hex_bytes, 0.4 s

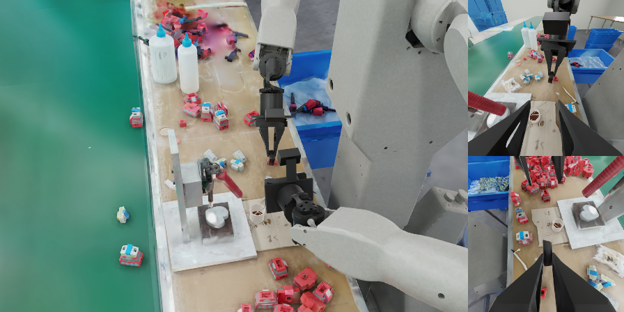R 94 902 920, 0 73 -68, -100 0 -1, 14. L 101 861 793, -19 38 91, 98 1 20, 45. Camera 1027, 0 71 71, 100 0 0

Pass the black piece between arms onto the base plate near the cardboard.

89680086C80E7FD802ED681C80292D6657408A09DD
